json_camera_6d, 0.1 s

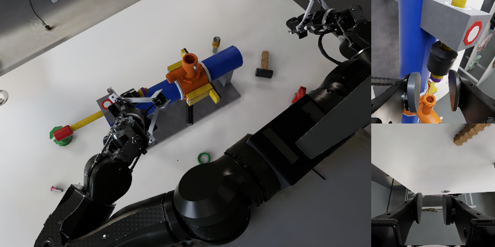R 369 -346 887, -35 -40 85, -89 41 -17, 35. L -128 -42 666, -12 -38 92, -55 -75 -38, 35. Camera 852, 0 -37 -93
{"right": {"position": [0.369, -0.346, 0.887], "rotation": [0.280, 0.818, 0.502, -0.895, 0.412, -0.172], "gripper": 0.035}, "left": {"position": [-0.128, -0.042, 0.666], "rotation": [-0.828, 0.548, 0.121, -0.549, -0.746, -0.377], "gripper": 0.035}}

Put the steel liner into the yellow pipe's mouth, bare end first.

{"right": {"position": [0.369, -0.346, 0.887], "rotation": [0.279, 0.818, 0.502, -0.895, 0.411, -0.173], "gripper": 0.035}, "left": {"position": [-0.166, 0.005, 0.661], "rotation": [-0.622, 0.772, 0.132, -0.768, -0.569, -0.294], "gripper": 0.037}}
